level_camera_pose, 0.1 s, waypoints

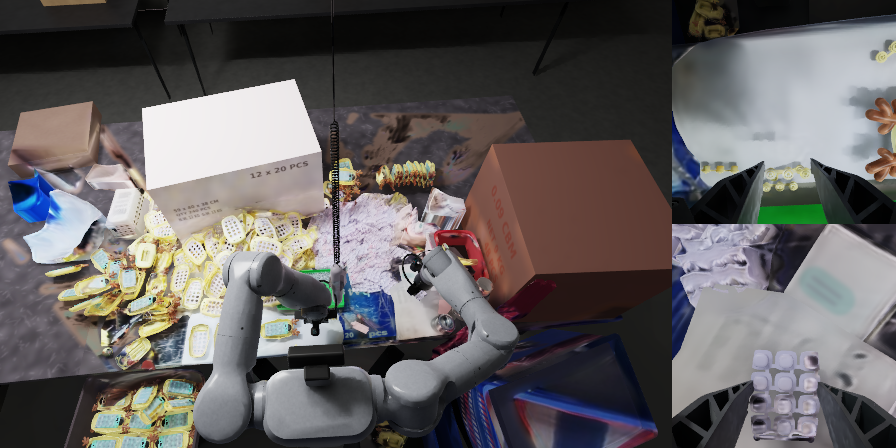R 299 1369 570, -11 99 7, 78 4 62, 41. L -69 1363 452, 0 100 8, -100 0 -3, 31. Camera 1407, 0 85 53, 100 0 0
R575842393489599507578504562041 L483841363500600508400500497031

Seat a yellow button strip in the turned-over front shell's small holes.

R575842393489599507578504562034 L473838360500600507400500497024
